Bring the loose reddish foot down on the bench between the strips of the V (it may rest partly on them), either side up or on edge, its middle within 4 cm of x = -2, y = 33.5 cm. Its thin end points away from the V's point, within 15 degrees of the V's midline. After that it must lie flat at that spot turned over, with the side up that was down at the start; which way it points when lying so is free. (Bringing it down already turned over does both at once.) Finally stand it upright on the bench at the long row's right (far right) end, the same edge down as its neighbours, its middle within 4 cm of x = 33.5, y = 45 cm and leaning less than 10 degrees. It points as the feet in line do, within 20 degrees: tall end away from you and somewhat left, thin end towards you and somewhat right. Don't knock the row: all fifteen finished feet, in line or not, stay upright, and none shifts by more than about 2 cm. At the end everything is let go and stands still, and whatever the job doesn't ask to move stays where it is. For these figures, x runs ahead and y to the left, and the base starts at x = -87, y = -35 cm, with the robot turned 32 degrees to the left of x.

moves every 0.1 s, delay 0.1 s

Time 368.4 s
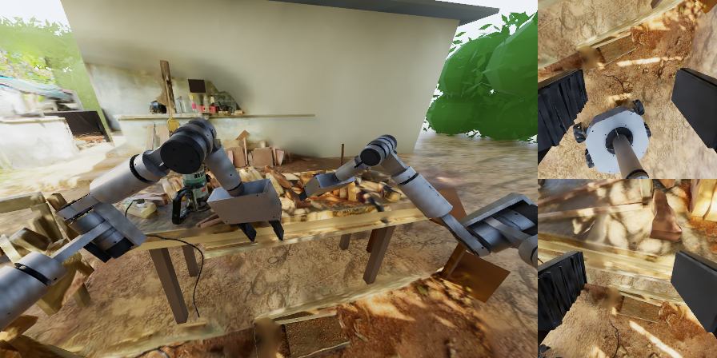C525 R539583397471572563591500541072e612566319 L497580338537591520591469472072e409547320 E500523

B519502503
B519502503
B519502503
B519502503
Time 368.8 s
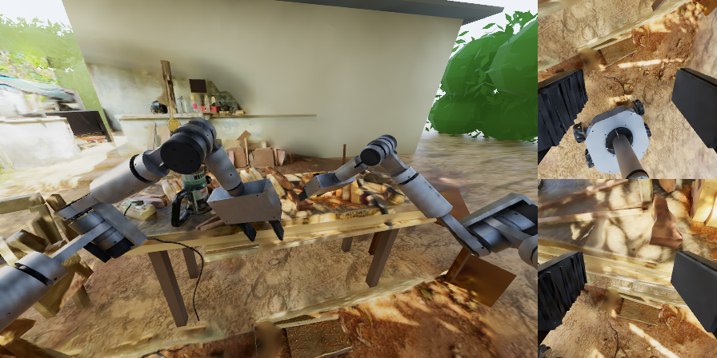C524 R539585399470572563591500542072e613568322 L498582339537591521591469474072e410549319 E500523

B519502503
B519502504
B519502503
B519502503
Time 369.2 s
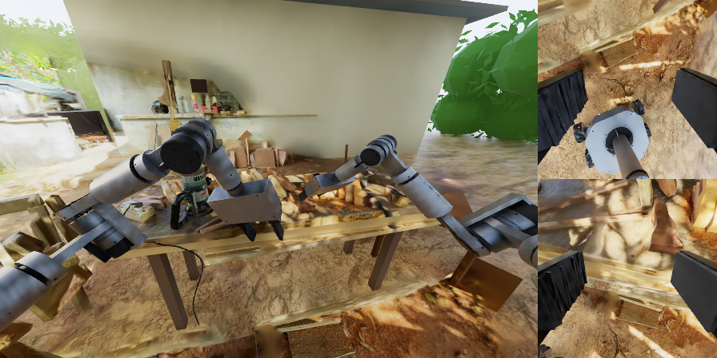C524 R539583398471572563591500542072e613567321 L498581338537591521591469474072e410548319 E500523

B519503503
B519503503
B519503503
B519502503
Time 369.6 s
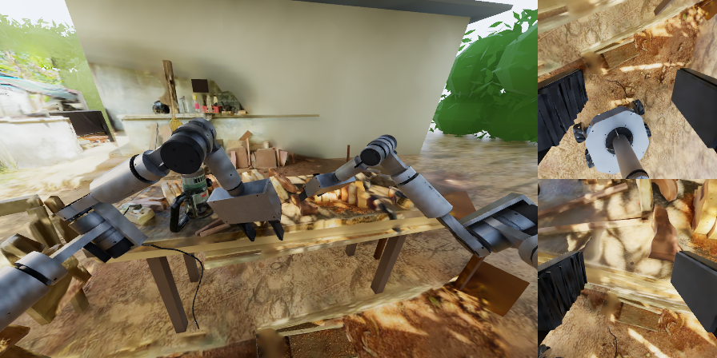C524 R543585396471572563591500541072e617568319 L502582337537591520591469473072e414549318 E500523

B519502503
B520502504
B520502503
B520502503
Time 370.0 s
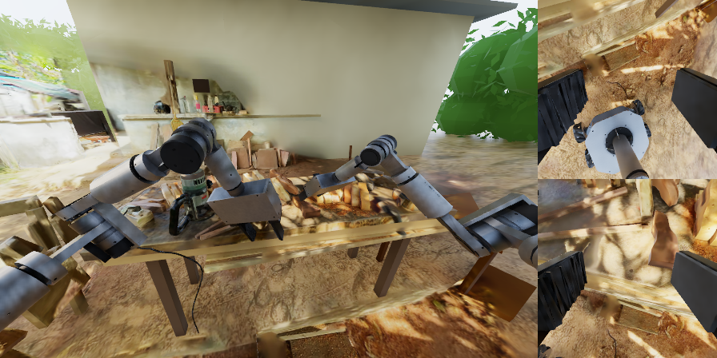C525 R542591397471572563591500542072e616574319 L501588337537591521591469473072e412555318 E500523

B519502503
B519502503
B519502503
B519502503
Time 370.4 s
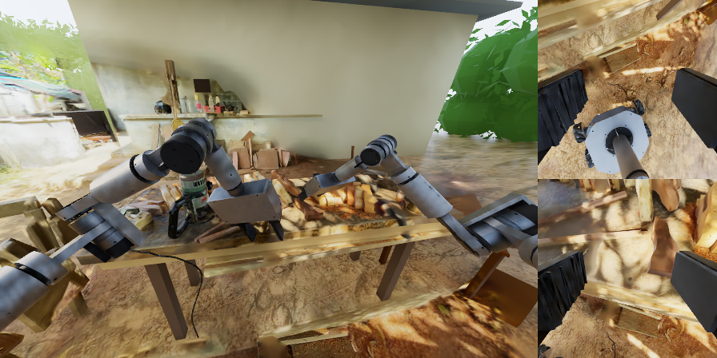C524 R539584401470572563590500543072e614568324 L498581340536591521592469474072e410549320 E500523

B519502503
B519502504
B519502503
B519502503
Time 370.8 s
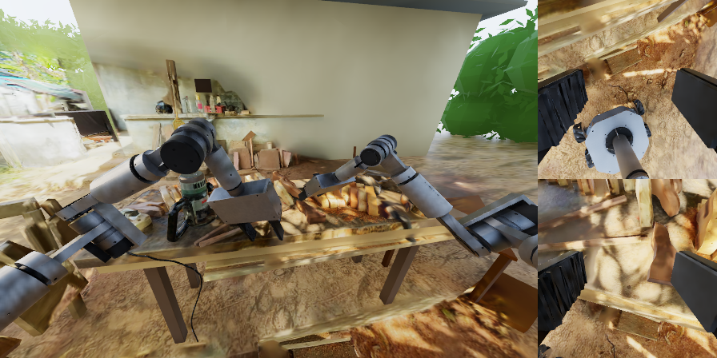C524 R541584398471572563591500542072e615568321 L499581338537591521591469474072e411549319 E500523

B519502503
B519502503
B519502503
B519502503
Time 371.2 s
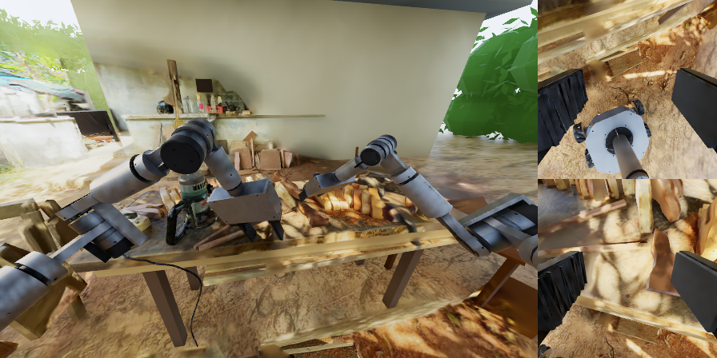C524 R541582400471572563591500542072e615566323 L500579340537591521591469473072e412546321 E500523

B519502504
B519502504
B519503503
B519503503
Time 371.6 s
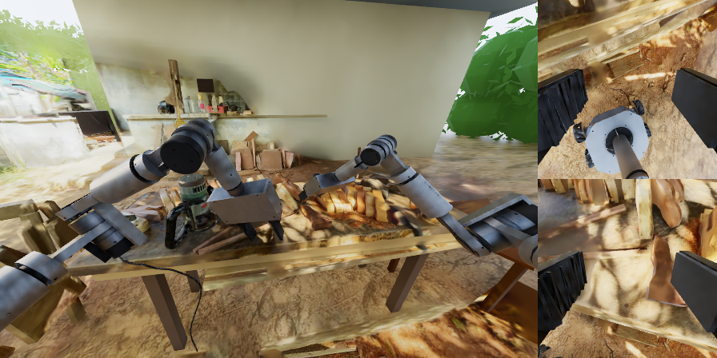C525 R544587397471572563591500541072e617570319 L502584337537591520591469473072e414551319 E500523

B519502503
B519502503
B519502503
B520502503
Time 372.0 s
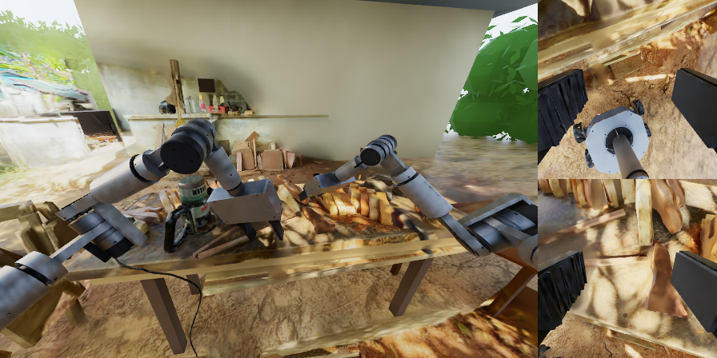C524 R537582403470572563591500543072e611566326 L496580343537591521592469474072e408547323 E500523

B520502503
B520502503
B519502503
B519502503
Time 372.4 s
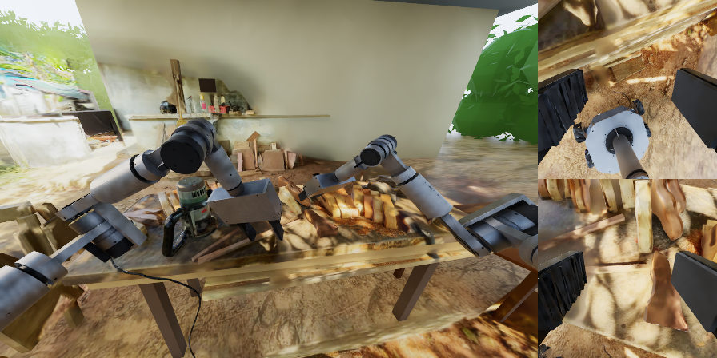C524 R543584401470572563590500543072e618568325 L502582341536591521592469474072e414549321 E500523

B519502503
B519502503
B519502503
B519502503
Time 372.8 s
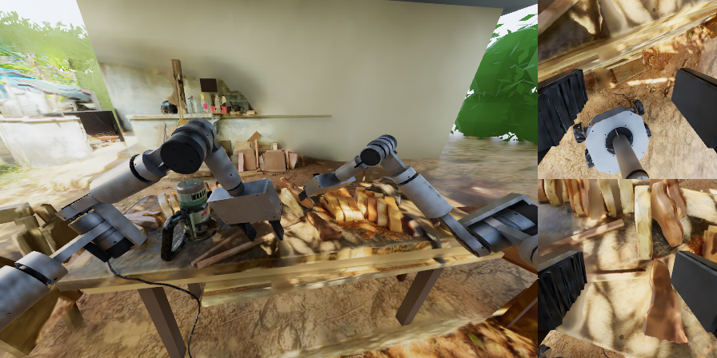C524 R542585401471572563591500541072e616569323 L501583341537591520591469473072e412550322 E500523

B519502503
B519502503
B519502503
B519502503
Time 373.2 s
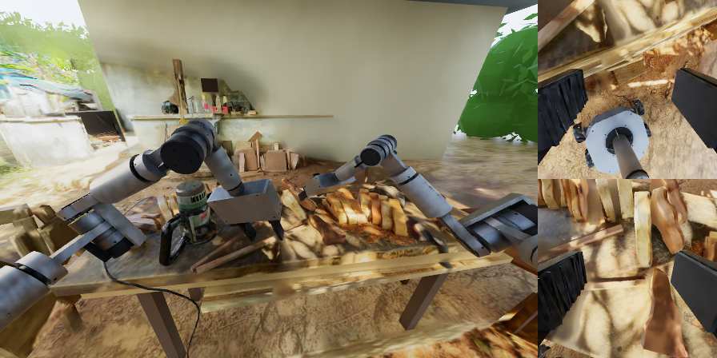C524 R541584404471572563591500542072e616567327 L500581344537591521591469474072e412548325 E500523

B519502503
B519502504
B519502503
B519502503
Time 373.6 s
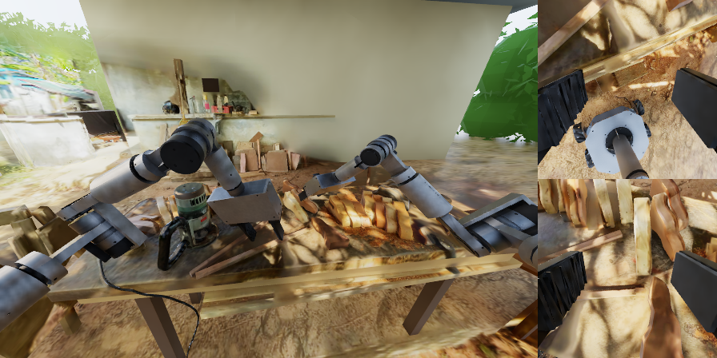C525 R538587397471572563591500542072e612570319 L496584337537591521591469474072e408551318 E500523

B519503503
B520503503
B520502503
B520502503
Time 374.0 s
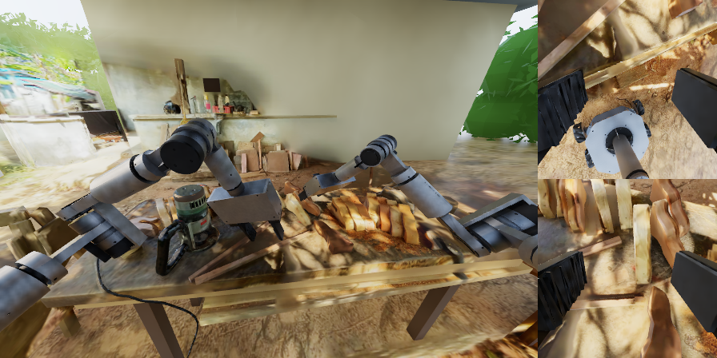C525 R539588398471572563591500541072e613572320 L497585339537591520591469473072e409552320 E500523

B519502503
B519502503
B519502503
B519502503
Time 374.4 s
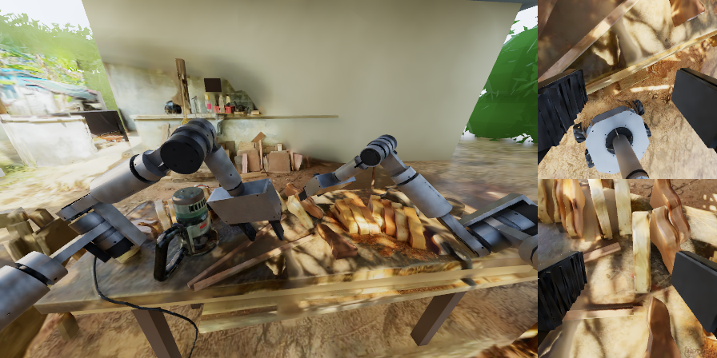C523 R540582401471572563591500542072e614566324 L499579341537591521591469474072e411547322 E500523

B519502504
B519502503
B519502503
B519502503
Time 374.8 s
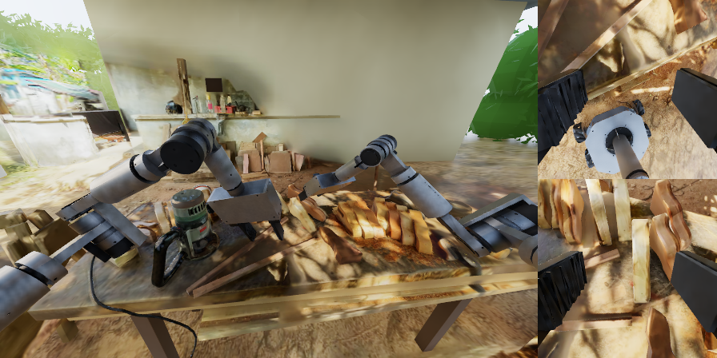C524 R542588401470572563590500543072e617572324 L502585340537591521592469474072e414553320 E500523

B519502503
B519502504
B519502503
B520502503
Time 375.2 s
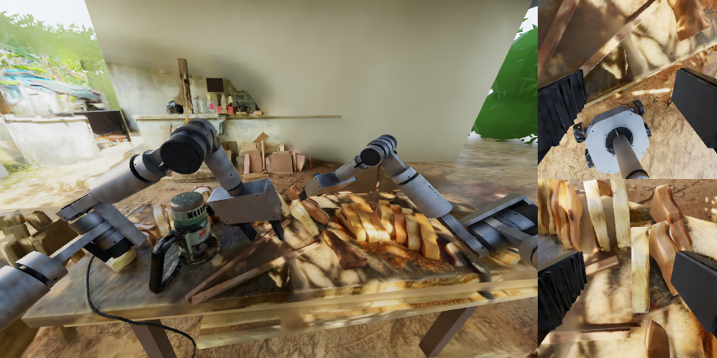C524 R540584398471572563591500542072e615567321 L499581338537591521591469473072e411548319 E500523

B520502503
B520502503
B519502503
B519502504
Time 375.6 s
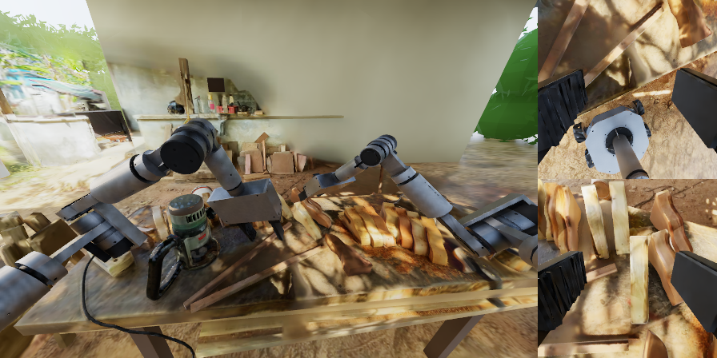C524 R540583401470572563591500542072e614567325 L499581341537591521591469474072e411548321 E500523

B519502503
B519502503
B519502503
B519502503
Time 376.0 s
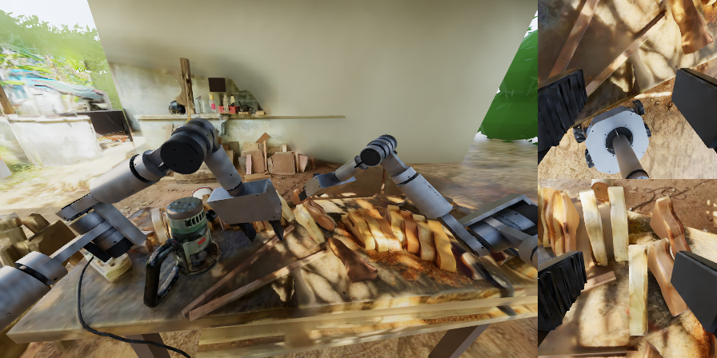C524 R540585397471572563591500542072e614569320 L498583337537591521591469474072e410550318 E500523

B519502503
B519502503
B519502503
B519502503
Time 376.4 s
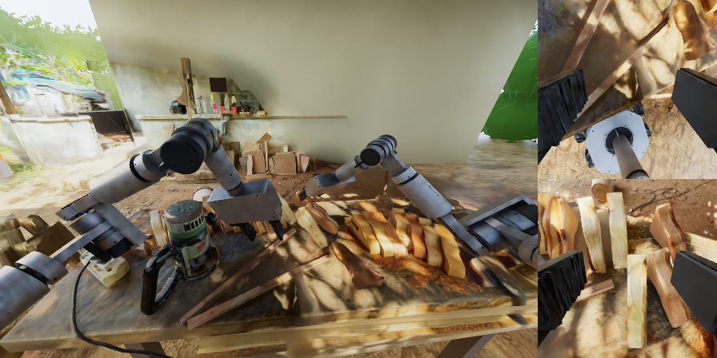C525 R539589400470572563590500543072e613572323 L498586339537591521592469474072e410553320 E500523

B519502503
B520502503
B520502503
B520502503
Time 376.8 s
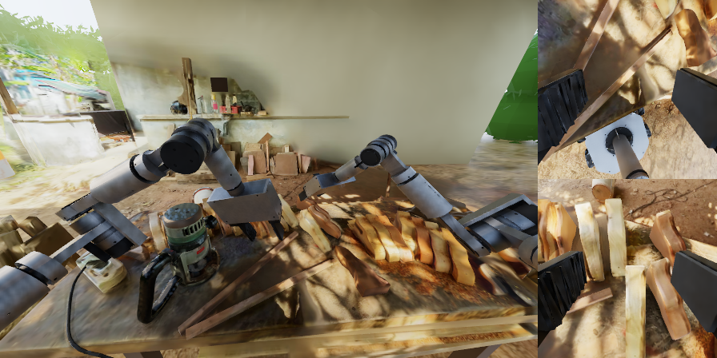C524 R542580401471572563591500542072e616564324 L500577341537591521591469474072e412545322 E500523

B519502503
B519502503
B519502503
B519502503
